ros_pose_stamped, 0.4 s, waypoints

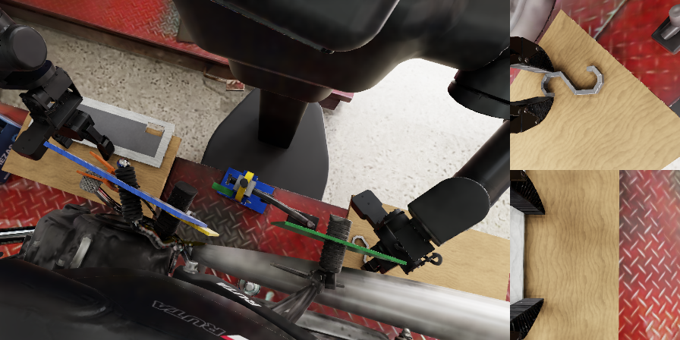R 200 -450 108, 35 0 -94, -1 -100 -1, 105. L 253 349 130, 29 20 -94, -70 71 -7, 34. Camera 246 31 926, -16 -5 -99, -30 95 0
right_pose: {position: {x: 0.2003, y: -0.4500, z: 0.1079}, orientation: {x: -0.984, y: 0.003, z: -0.178, w: 0.003}}
right_gripper: {position: 0.1052}
left_pose: {position: {x: 0.2527, y: 0.3490, z: 0.1297}, orientation: {x: -0.381, y: 0.907, z: 0.036, w: 0.174}}
left_gripper: {position: 0.0335}

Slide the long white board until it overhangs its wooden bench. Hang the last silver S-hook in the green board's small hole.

right_pose: {position: {x: 0.1875, y: -0.4511, z: 0.1081}, orientation: {x: -0.985, y: 0.006, z: -0.175, w: -0.001}}
right_gripper: {position: 0.1044}
left_pose: {position: {x: 0.2530, y: 0.3508, z: 0.1313}, orientation: {x: -0.381, y: 0.907, z: 0.039, w: 0.175}}
left_gripper: {position: 0.0000}
